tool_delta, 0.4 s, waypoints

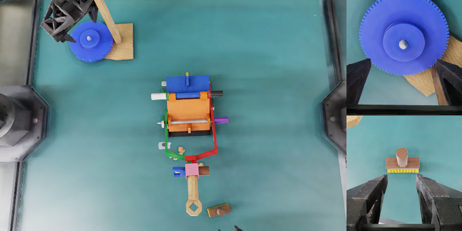R 88 690 -104, -17 73 66, 97 0 26, 31. L -270 704 396, -1 100 2, 68 0 74, 68. Camera 792, -4 97 22, 100 5 0

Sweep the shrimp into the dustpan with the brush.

R502500506499503501499 L500500500500500500500
